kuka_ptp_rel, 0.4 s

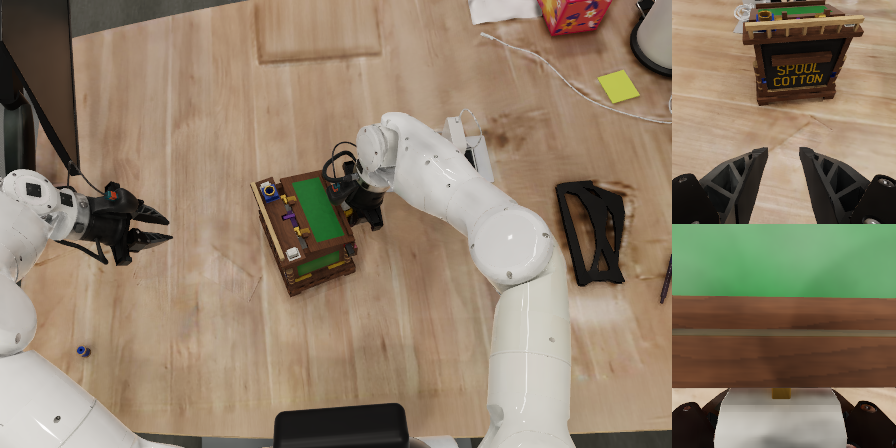R joints -1 -77 -30 -48 40 3 63, 518 -53 63, -9 28 -96, 95 30 0, 20. L joints 139 53 -85 -76 -96 -27 -59, 458 289 190, 13 -64 -76, -98 -20 0, 26. Camera 16 -1 1169, 40 -2 -91, -7 -100 -1

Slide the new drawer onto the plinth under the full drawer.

R: PTP_REL {A1 0.20, A2 0.03, A3 -0.33, A4 0.19, A5 0.03, A6 0.44, A7 0.01}
R: GRIP(33.8)
L: GRIP(26.7)
